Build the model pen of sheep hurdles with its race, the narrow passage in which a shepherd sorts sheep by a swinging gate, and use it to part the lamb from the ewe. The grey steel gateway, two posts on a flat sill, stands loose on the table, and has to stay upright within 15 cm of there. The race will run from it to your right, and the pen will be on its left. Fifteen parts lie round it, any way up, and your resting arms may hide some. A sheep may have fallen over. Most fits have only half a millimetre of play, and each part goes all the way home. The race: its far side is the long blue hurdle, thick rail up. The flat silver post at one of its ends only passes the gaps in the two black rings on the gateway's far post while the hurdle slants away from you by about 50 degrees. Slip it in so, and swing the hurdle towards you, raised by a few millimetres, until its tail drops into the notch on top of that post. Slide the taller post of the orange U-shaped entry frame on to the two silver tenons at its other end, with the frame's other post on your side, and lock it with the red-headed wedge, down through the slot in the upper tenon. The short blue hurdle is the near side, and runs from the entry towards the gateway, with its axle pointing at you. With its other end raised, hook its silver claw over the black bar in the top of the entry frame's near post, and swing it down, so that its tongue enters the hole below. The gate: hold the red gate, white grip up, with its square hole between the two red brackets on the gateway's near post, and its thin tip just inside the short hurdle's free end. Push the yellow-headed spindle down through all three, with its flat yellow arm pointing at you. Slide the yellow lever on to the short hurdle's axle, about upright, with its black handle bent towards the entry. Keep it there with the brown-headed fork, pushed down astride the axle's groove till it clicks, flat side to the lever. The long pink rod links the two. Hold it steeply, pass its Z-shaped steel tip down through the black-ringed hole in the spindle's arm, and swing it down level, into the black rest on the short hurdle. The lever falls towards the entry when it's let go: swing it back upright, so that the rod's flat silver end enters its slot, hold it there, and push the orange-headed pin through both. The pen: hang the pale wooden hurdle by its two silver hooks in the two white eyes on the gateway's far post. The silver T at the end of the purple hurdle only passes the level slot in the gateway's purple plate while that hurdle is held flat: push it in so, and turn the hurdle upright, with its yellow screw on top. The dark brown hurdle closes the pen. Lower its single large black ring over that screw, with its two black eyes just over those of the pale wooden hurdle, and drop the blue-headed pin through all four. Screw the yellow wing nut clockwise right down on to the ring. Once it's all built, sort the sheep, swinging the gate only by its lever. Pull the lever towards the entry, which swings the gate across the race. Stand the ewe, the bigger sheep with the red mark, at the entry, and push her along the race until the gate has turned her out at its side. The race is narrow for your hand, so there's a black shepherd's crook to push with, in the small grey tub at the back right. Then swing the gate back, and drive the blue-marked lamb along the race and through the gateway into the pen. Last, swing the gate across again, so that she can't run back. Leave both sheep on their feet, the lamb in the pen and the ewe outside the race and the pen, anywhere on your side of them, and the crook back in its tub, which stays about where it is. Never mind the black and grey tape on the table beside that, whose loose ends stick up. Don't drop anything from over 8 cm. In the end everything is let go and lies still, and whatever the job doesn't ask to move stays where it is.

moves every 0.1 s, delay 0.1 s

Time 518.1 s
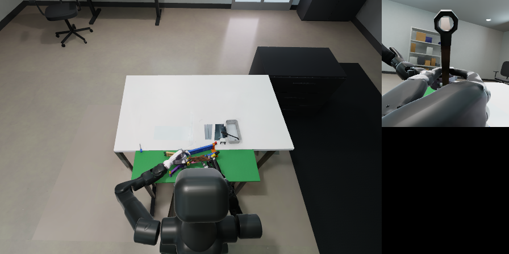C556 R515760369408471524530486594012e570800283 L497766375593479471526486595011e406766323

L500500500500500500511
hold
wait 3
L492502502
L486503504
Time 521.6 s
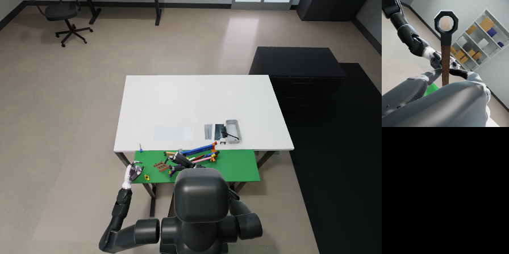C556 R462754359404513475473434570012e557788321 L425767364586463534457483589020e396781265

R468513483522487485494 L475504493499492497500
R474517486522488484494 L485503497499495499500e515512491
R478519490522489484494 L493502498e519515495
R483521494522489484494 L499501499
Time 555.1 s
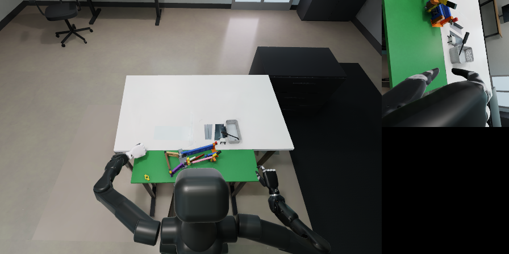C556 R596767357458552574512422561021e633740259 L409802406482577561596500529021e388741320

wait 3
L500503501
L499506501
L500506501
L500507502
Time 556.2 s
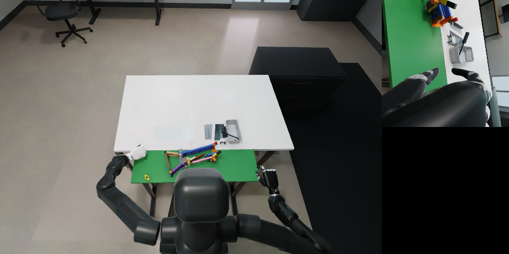C556 R596767357458552574512422561021e633741259 L408807406481578560596501528021e391742323

L501502505
L501505503
L500506503
L501505503e505499507
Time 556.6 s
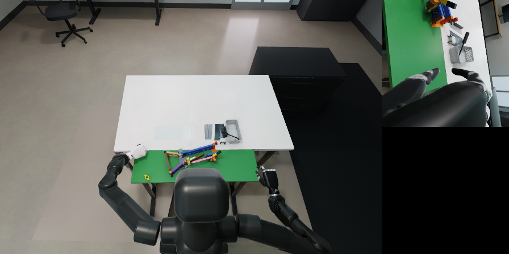C556 R596767357458552574512422561021e633741259 L408807408482577561596500528021e392743324

L501505501e504497506
L501504500
L501502501
L501503501
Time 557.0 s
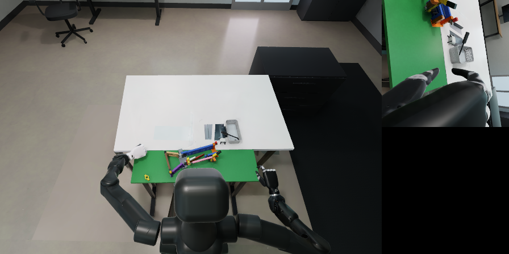C556 R596767357458552574512422561021e633741259 L408809409482577561596500528021e394743326

L501503500
L501502500
L501502500
L502502500
L502502500
L500500500
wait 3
L500500499
L501500499
L500500499499500500476
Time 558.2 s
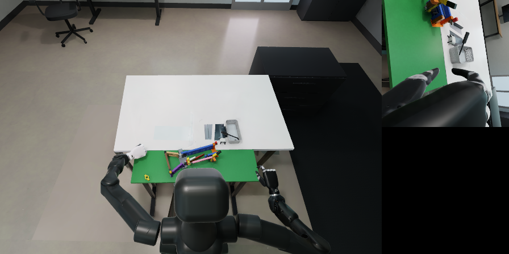C556 R596767357458552574512422561021e633741259 L408809409482577561596500528021e394743326

L499500499500500500476
L499500500500500500492
L500499500500500500492
L501500500500500500492
L500499500
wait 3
L500491500
L500482501
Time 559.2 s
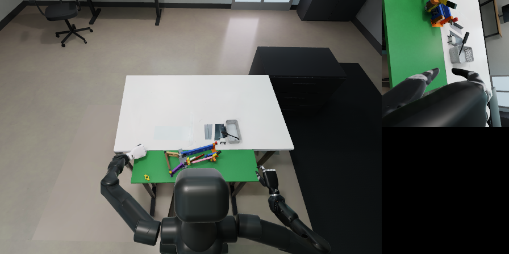C556 R596767357458552574512422561021e633741259 L408809409482577561596500528013e394743326

L504478500501496496493
L507477501503491492493
L514481497503486487493
L517483495503482484493
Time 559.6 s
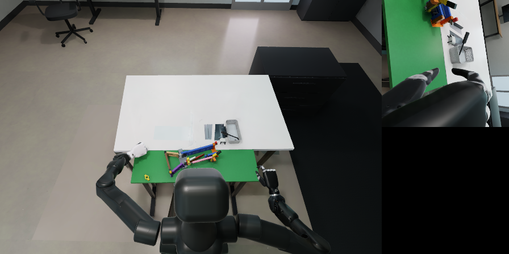C556 R596767357458552574512422561021e633741259 L411802409482578560593493537013e390739323

L520487491500482482493
L521487490497482481493e491501486
L521485491495482481493e493501490
L522483493495483481493
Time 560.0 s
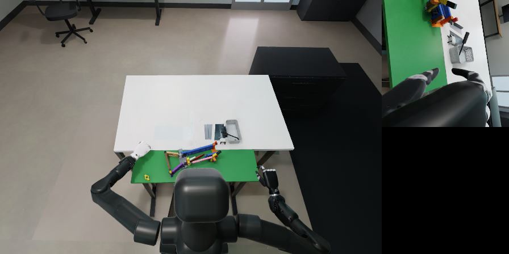C556 R596767357458552574512422561021e633741259 L419796407486582555575472560013e386740317

L524483494494485479493
L525484494492486479493
L524483495490488479493
L524481496489489479493
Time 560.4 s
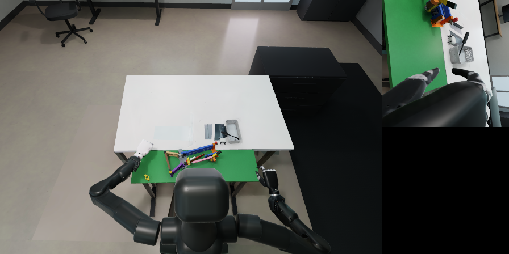C556 R596767357458552574512422561021e633741259 L426791405498589546552462576013e385741315

L524481497488491479493e503510500
L525481497487493478493e504511501
L524482498486494477493
L522485497485496478493
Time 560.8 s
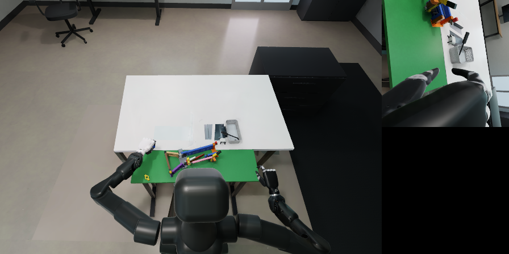C556 R596767357458552574512422561021e633741259 L435783403521593530529465589013e386743316

L521482499485498479493
L520480500486499479493
L520480501486501479493
L521481500485503479493
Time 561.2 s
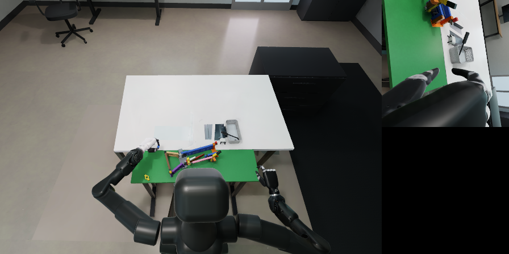C556 R596767357458552574512422561021e633741259 L445779400552585506517483597013e388743319

L518483501487504482493
L516484502489504484493
L513491502492504487493
L510497502494503490493
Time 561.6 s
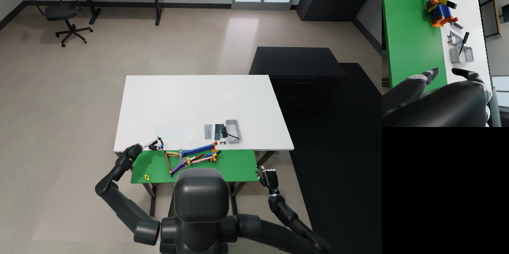C556 R596767357458552574512422561021e633741259 L451774399569571489519497598013e391744322

L506508502497501495493
L502514502e503503502
L501511501e501500501
L498506501
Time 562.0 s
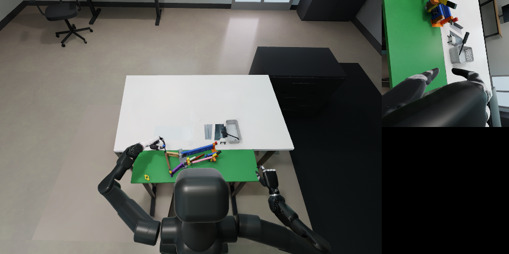C556 R596767357458552574512422561021e633741259 L454776399575564483522500598013e393746324

L499499502
L499498502
L500498502
L500498502
L500498501
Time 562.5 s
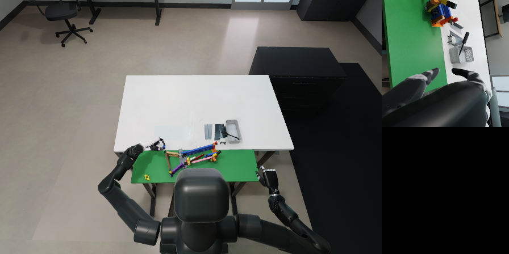C556 R596767357458552574512422561021e633741259 L454777399575564483522500598013e393746324

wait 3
L499501501500501503493
L499502502501503507493
L499501502501502506493
hold
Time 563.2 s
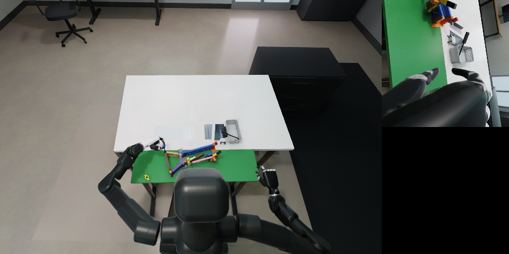C556 R596767357458552574512422561021e633741259 L454777400572567483523500597013e393745325

hold
L499502499
L499503499
L499502499
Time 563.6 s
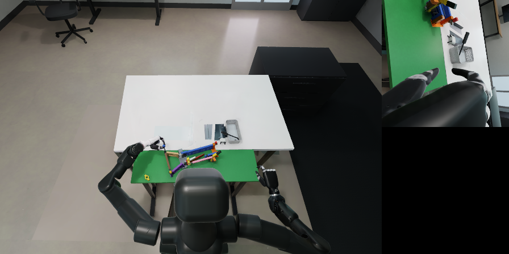C556 R596767357458552574512422561021e633741259 L454777401571568483523499597013e393744325

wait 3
L500503500
L500504500
L501503500
hold
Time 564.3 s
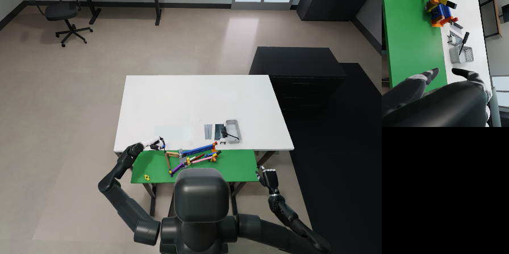C556 R596767357458552574512422561021e633741259 L453777400571569483523500597013e393744325

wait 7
L500499499
L500499498501500501493
L500499498
hold
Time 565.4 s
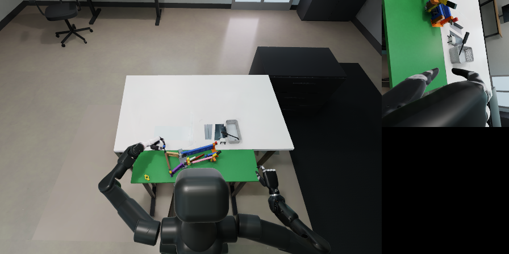C556 R596767357458552574512422561021e633741259 L454778400570569483524500597013e393744325

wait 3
L500500500500500499493
L500501500
L500502500499500499493
L501502500
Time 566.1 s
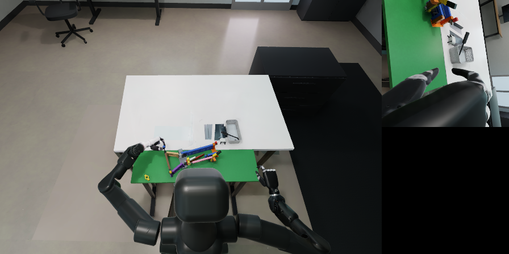C556 R596767357458552574512422561021e633741259 L454778400570569483524500597013e393744325

L500502501500499500493
L501502500
L501503499
L501503499
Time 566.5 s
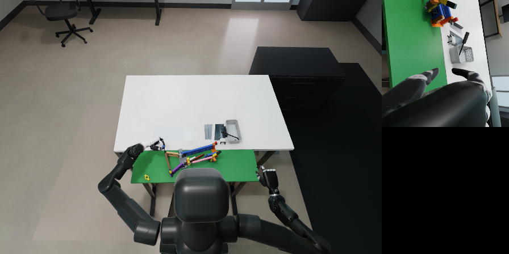C556 R596767357458552574512422561021e633741259 L453779400571569484522500597013e393745324

L501503500e499495501
L501502500e500495502
hold
L500496501
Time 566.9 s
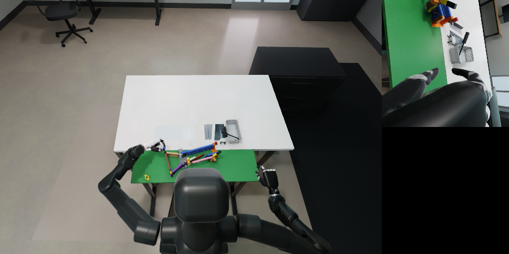C556 R596767357458552574512422561021e633741259 L453781399570569483523501597013e393744325

L501497501
L501498501
hold
hold
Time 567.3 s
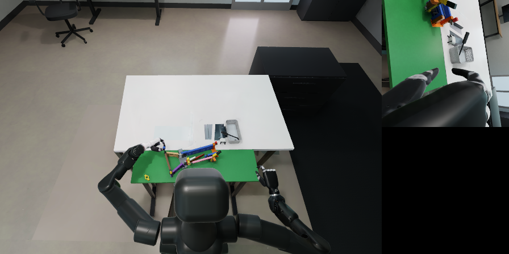C556 R596767357458552574512422561021e633741259 L454781399570569483523501597013e393744325

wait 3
L500501499
L501503498
L500503498
L499504499499499499493
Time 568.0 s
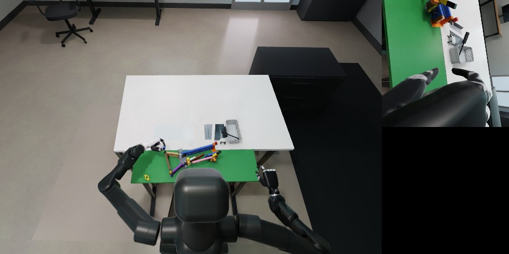C556 R596767357458552574512422561021e633741259 L454780400570569484523500597013e393744325

L499504498
L499504498
L499504498
L499504499500499500493
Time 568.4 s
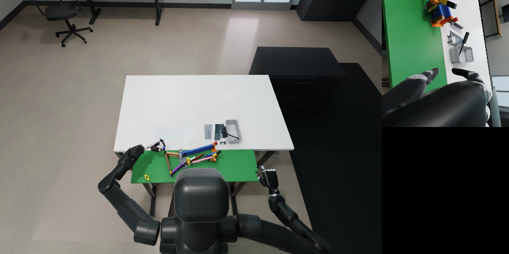C556 R596767357458552574512422561022e633741259 L454781399571568484522501598013e393745324

L499507499
L499509499e500498500
L499508499e500497501
L499508498
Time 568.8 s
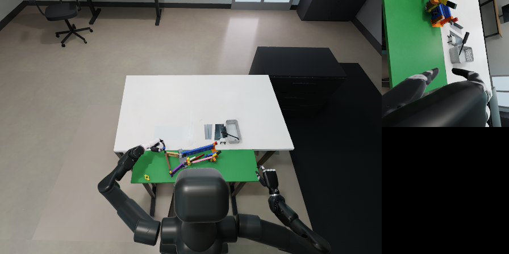C556 R596767357458552574512422561022e633741259 L453783399572568485521500598013e393745324

L500505500
L500507500
L500509500
L500510499
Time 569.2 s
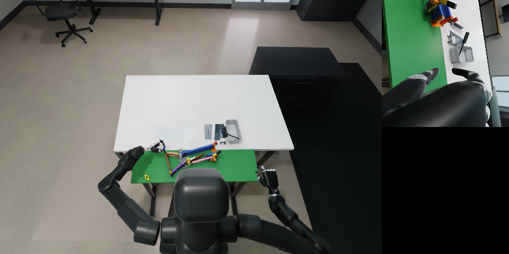C556 R596767357458552574512422561022e633741259 L453784399572568485521500598013e393745324

L500511498
L500510498
L500509498
L500508499
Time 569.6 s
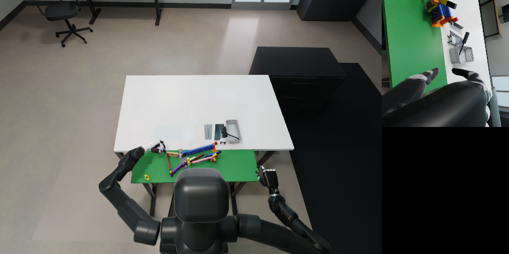C556 R596767357458552574512422561022e633741259 L453786399572568485521500598013e393746324

L501508499
L500507499
L500507498
L500508498
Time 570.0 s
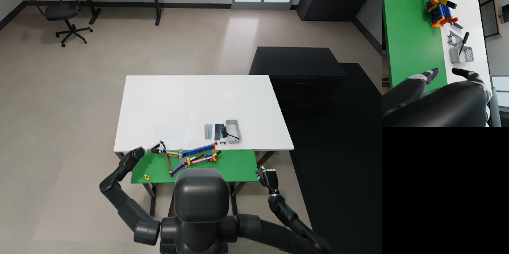C556 R596767357458552574512422561022e633741259 L453787400572568485521500598013e394747324

L500508498
L500508499
L500508499
L500508499
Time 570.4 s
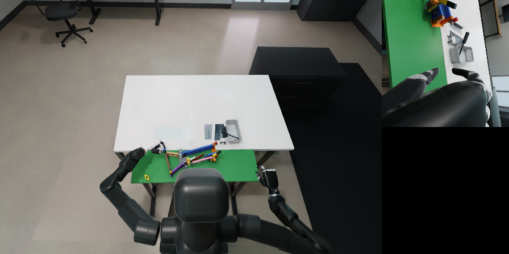C556 R596767357458552574512422561022e633741259 L453789399572568485521500598013e394747324

L500509498
L500508498
L500509498
L500509498
